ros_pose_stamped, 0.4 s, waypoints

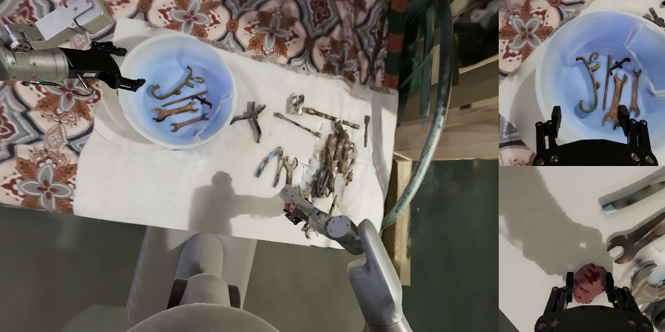R 262 -242 16, 8 16 -98, 90 -44 0, 38. L 495 287 191, 48 -47 -74, -70 -71 0, 69. Camera 309 72 713, 7 -19 -98, 24 -95 21
right_pose: {position: {x: 0.2623, y: -0.2420, z: 0.0156}, orientation: {x: -0.846, y: -0.526, z: -0.076, w: 0.049}}
right_gripper: {position: 0.0382}
left_pose: {position: {x: 0.4947, y: 0.2872, z: 0.1912}, orientation: {x: 0.864, y: -0.352, z: 0.333, w: 0.137}}
left_gripper: {position: 0.0687}

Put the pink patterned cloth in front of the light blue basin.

right_pose: {position: {x: 0.2602, y: -0.2331, z: 0.0416}, orientation: {x: -0.838, y: -0.533, z: -0.112, w: 0.030}}
right_gripper: {position: 0.0266}
left_pose: {position: {x: 0.4947, y: 0.2871, z: 0.1914}, orientation: {x: 0.864, y: -0.352, z: 0.334, w: 0.137}}
left_gripper: {position: 0.0692}
